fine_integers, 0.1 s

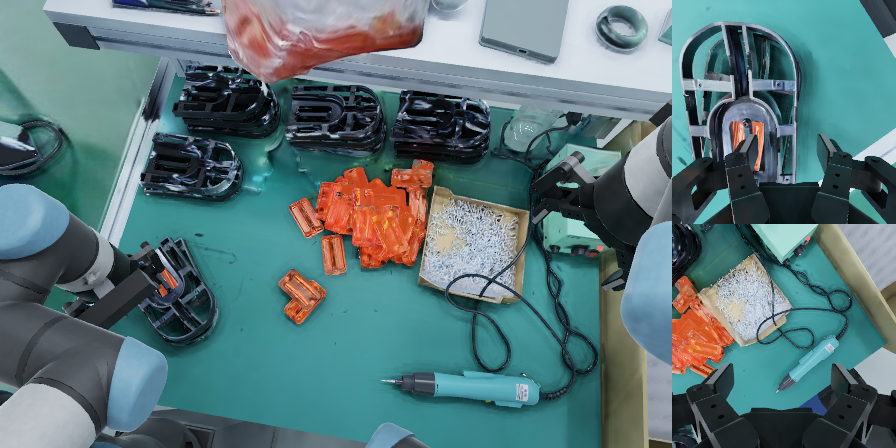R 329 -230 309, -3 0 -100, -64 -76 2, 85. L 238 310 60, -6 -4 -100, -79 61 2, 53. Camera 148 -7 787, 33 5 -94, 16 -99 0
32862,-23015,30931,29400,-10749,-379,8498,23832,31008,6028,13544,-27538,210,5324

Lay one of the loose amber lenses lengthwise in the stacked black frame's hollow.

32858,-23013,30922,29400,-10749,-383,8499,24082,30813,7694,13073,-27813,313,5339
